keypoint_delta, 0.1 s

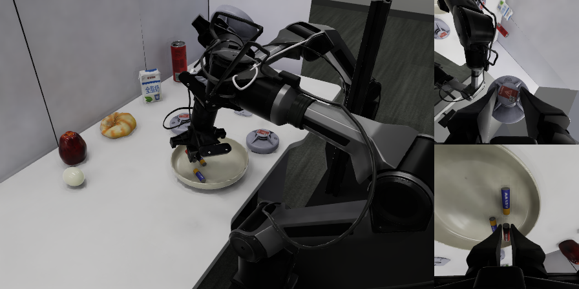R -63 604 746, -21 96 19, -90 -11 -43, 13. L 15 256 662, 0 13 99, -71 -70 9, 44. Camera 651, 0 60 80, 100 1 0

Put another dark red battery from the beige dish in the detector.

R499441546510507449530510469 L500500500517516498484484502
